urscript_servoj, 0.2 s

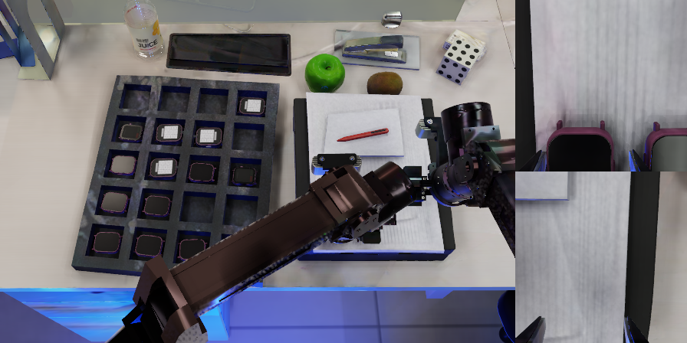R joints 4 91 73 -52 -2 5, 356 -270 124, 29 5 -95, 1 -100 -5, 49. L joints -58 143 141 -77 -16 -56, 310 -118 91, 30 0 -95, -1 -100 0, 49. Camera 1 0 914, 45 0 -90, 0 -100 -1
servoj([0.0711, 1.5906, 1.2678, -0.9032, -0.0341, 0.0842]) # right
rq_move(112) # right
servoj([-1.0195, 2.4950, 2.4621, -1.3418, -0.2810, -0.9854]) # left
rq_move(112) # left

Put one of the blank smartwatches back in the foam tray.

rq_move(113) # right
servoj([-1.0143, 2.5249, 2.5042, -1.3715, -0.2817, -0.9805]) # left
rq_move(169) # left
